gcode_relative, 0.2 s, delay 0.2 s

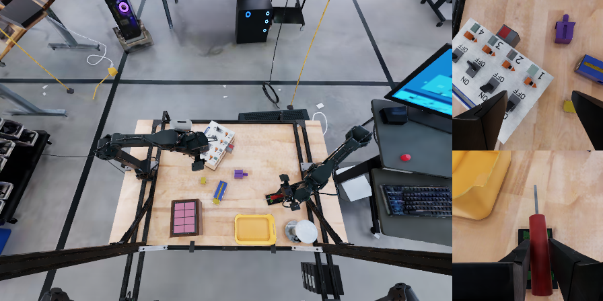R -122 -251 73, -16 63 -76, 97 25 0, 18. L 55 124 210, 16 -44 -88, -98 -14 -11, 62. Camera -296 20 1054, 40 0 -91, 1 -100 0

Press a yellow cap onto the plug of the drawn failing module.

T1 G91 G1 X0.0 Y0.0 Z0.0 A0.0 B0.0 C0.0 S4.3
T2 G91 G1 X-5.4 Y0.4 Z-10.0 A-0.4 B0.4 C-0.4 S62.6
